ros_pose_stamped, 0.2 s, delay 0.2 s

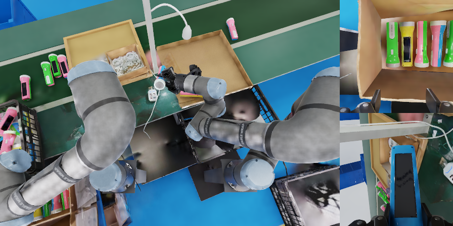R 444 81 227, 46 73 -51, -47 -28 -83, 43. L -12 610 144, 3 -6 -100, -33 94 -7, 64. Camera -7 39 954, 35 1 -94, -1 -100 -1
right_pose: {position: {x: 0.4442, y: 0.0812, z: 0.2275}, orientation: {x: -0.798, y: 0.344, z: -0.079, w: 0.489}}
right_gripper: {position: 0.0429}
left_pose: {position: {x: -0.0123, y: 0.6102, z: 0.1442}, orientation: {x: -0.167, y: 0.985, z: -0.032, w: 0.008}}
left_gripper: {position: 0.0641}

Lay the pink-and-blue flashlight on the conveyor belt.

right_pose: {position: {x: 0.4744, y: -0.0922, z: 0.2325}, orientation: {x: -0.858, y: 0.301, z: -0.231, w: 0.346}}
right_gripper: {position: 0.0032}
left_gripper: {position: 0.0635}
